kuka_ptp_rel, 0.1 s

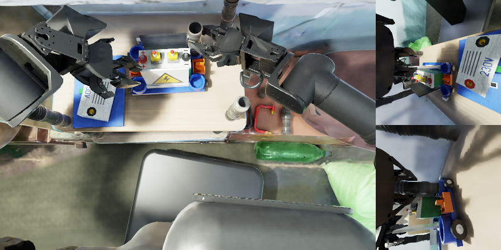R joints -47 -40 69 -101 125 -13 -10, 509 44 118, 41 87 -27, -91 42 -1, 36. L joints -78 81 -79 -130 -129 -41 50, 369 194 175, 6 -62 -79, 100 9 0, 30. Camera 168 55 730, 16 1 -99, 5 -100 0

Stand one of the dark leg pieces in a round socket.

R: PTP_REL {A1 -0.19, A2 0.33, A3 -0.03, A4 0.67, A5 0.02, A6 0.05, A7 -0.41}
R: GRIP(24.9)
L: GRIP(31.0)
